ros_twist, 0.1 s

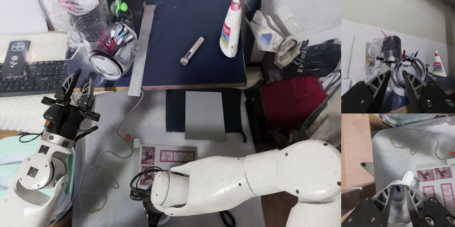R 272 61 103, 3 33 -94, 99 -11 -1, 23. L 524 221 424, 92 -30 26, -31 -95 0, 27. Camera 102 -8 1051, 46 1 -89, 3 -100 0

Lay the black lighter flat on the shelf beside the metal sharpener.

right_twist: {linear: {x: -0.003, y: 0.005, z: -0.024}, angular: {x: 0.00, y: 0.00, z: 0.00}}
right_gripper: {position: 0.022}
left_twist: {linear: {x: 0.000, y: 0.000, z: 0.000}, angular: {x: 0.00, y: 0.00, z: 0.00}}
left_gripper: {position: 0.028}
